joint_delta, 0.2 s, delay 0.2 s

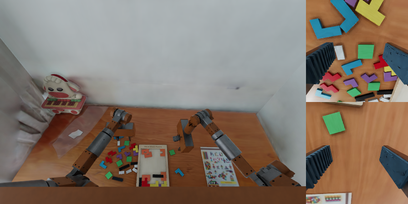R joints 129 -83 -127 -67 29 89 -63, 449 -159 57, 9 10 -99, 99 6 10, 67. L joints -107 -107 112 -69 10 90 -25, 490 185 43, 4 1 -100, -2 -100 -1, 68. Torso joints 294. Base. Camera 58 -1 885, 66 0 -75, 0 -100 0

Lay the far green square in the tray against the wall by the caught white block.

R544431430582495531415498 L475489495545491504494498 B500500500
